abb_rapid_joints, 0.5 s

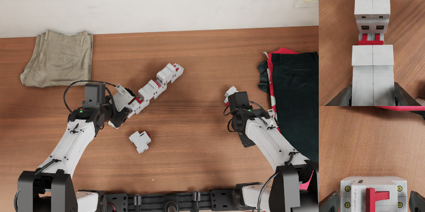R joints 3 83 43 -46 30 80, 236 -317 62, 9 -48 -87, -98 -20 1, 71. L joints -7 85 48 -23 22 34, 334 144 101, 42 -45 -79, -74 -68 0, 37. Camera 28 24 904, 36 0 -93, -4 -100 -1
T_ROB_R: MoveAbsJ [2.9,83.3,43.0,-45.8,29.6,80.3], vmax, fine, tool0;
T_ROB_R: g_MoveTo 71.4;
T_ROB_L: MoveAbsJ [-6.9,85.3,47.9,-22.8,22.5,34.5], vmax, fine, tool0;
T_ROB_L: g_MoveTo 37.1;

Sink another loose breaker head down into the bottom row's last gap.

T_ROB_R: g_MoveTo 31.7;
T_ROB_L: MoveAbsJ [-6.5,85.8,48.5,-23.2,23.2,35.1], vmax, fine, tool0;
T_ROB_L: g_MoveTo 76.7;
